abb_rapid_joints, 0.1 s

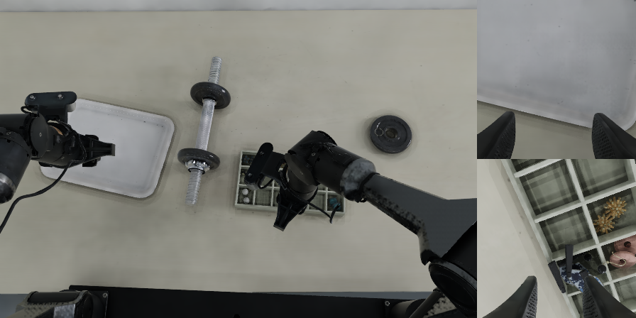R joints 43 98 -58 1 53 -21, 220 -92 79, 0 0 -100, 90 -44 0, 30. L joints 1 77 -49 0 51 2, 276 310 149, 26 1 -96, 2 -100 0, 50. Camera 0 2 855, 36 2 -93, 3 -100 -1
T_ROB_R: MoveAbsJ [43.4,98.3,-58.3,1.1,53.1,-21.2], vmax, fine, tool0;
T_ROB_R: g_MoveTo 30.1;
T_ROB_L: MoveAbsJ [1.4,77.3,-49.3,0.0,50.9,1.7], vmax, fine, tool0;
T_ROB_L: g_MoveTo 50.4;

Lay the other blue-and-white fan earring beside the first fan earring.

T_ROB_R: MoveAbsJ [42.5,94.1,-60.5,1.3,56.5,-3.7], vmax, fine, tool0;
T_ROB_R: g_MoveTo 55.1;
T_ROB_L: g_MoveTo 50.3;
